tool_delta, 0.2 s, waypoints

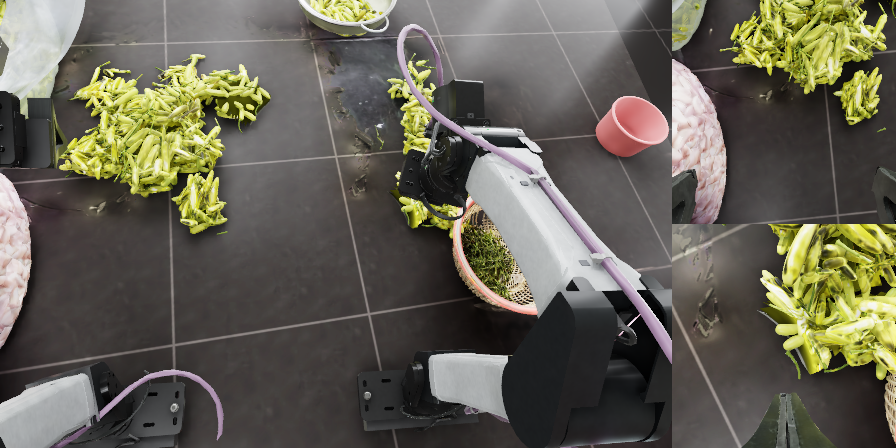R 221 581 335, 7 94 34, 97 1 -23, 0. L -303 414 260, -4 90 44, 100 0 9, 90. Camera 719, 12 91 40, 99 -13 0

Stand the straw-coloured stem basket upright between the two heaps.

R489504495498496496500 L500500500
